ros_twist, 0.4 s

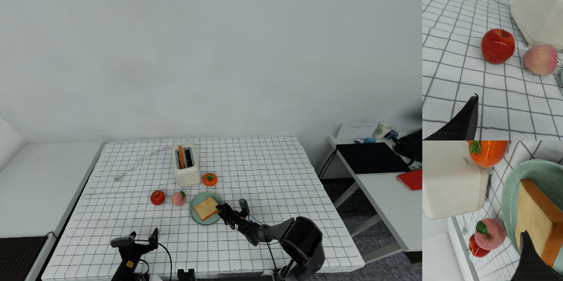R 275 -52 74, 66 59 -47, -39 -26 -88, 32. L 166 275 126, 90 -11 -41, 0 -97 26, 100. Camera -98 -25 942, 70 0 -72, -3 -100 -3

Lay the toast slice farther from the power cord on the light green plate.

right_twist: {linear: {x: -0.023, y: -0.015, z: 0.083}, angular: {x: -0.01, y: 0.00, z: 0.00}}
right_gripper: {position: 0.052}
left_twist: {linear: {x: 0.000, y: 0.000, z: 0.000}, angular: {x: 0.00, y: 0.00, z: 0.00}}
left_gripper: {position: 0.100}
